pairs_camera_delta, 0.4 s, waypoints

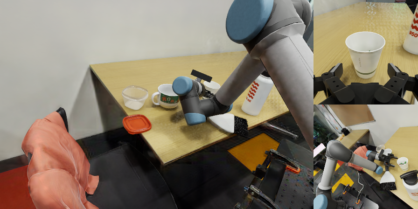R 246 -62 985, 53 4 85, 76 44 -49, 85. Camera 530, 13 -83 -54

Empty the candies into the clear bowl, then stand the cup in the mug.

position x=+6 y=+0 z=+9 rotation rx=-0.1 ry=+0.1 rz=+0.0
